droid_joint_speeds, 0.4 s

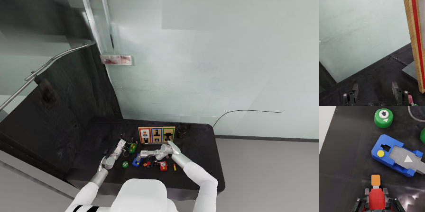R joints 53 22 -72 -74 8 24 61, 398 43 23, -13 55 -83, 98 22 -1, 28. L joints -11 35 26 -80 -15 -8 0, 577 238 106, 95 -29 -12, -31 -89 -33, 70. Camera -41 -64 1186, 67 5 -74, 8 -100 1

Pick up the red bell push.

[0.08, 0.05, 0.04, -0.15, 0.03, 0.14, 0.07, 0.81, 0.00, 0.00, 0.00, 0.00, 0.00, 0.00, 0.00, 0.00]
